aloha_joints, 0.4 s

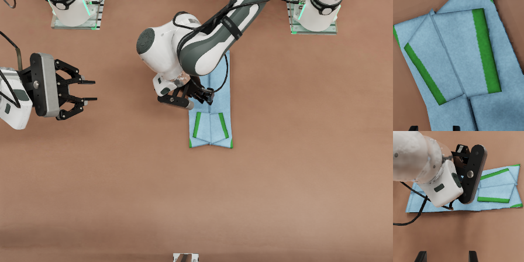R joints 4 20 9 -82 36 86 -80, 554 -244 390, -36 58 -73, 92 10 -37, 39. L joints -48 45 -7 -73 24 96 -40, 451 54 120, 7 46 -88, -38 -81 -45, 33. Camera 873 28 1040, -32 -1 -95, -2 100 0
[-0.839, 0.792, -0.130, -1.279, 0.411, 1.669, -0.693, 0.37, 0.066, 0.348, 0.152, -1.429, 0.633, 1.503, -1.402, 0.44]

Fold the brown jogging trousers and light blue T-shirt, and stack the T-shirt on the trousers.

[-0.649, 0.583, -0.215, -1.591, 0.352, 1.933, -0.307, 0.37, 0.066, 0.348, 0.152, -1.429, 0.633, 1.503, -1.402, 0.43]
